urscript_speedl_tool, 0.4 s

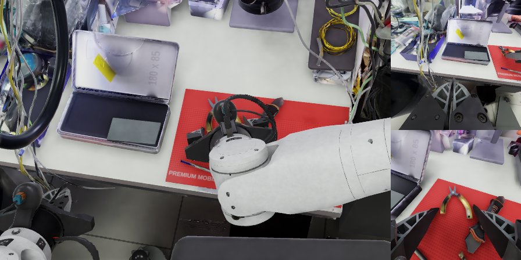R -36 838 419, -13 72 68, 98 0 19, 79. L -297 781 289, 4 64 76, 100 0 -5, 0. Camera 856, -9 89 44, 99 10 0

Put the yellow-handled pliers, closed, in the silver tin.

speedl(in_tool([-0.007, 0.001, 0.009, 0.00, 0.00, 0.00]), a=5) # right
rq_move(10) # right
speedl(in_tool([0.000, 0.000, 0.000, 0.00, 0.00, 0.00]), a=5) # left
rq_move(255) # left
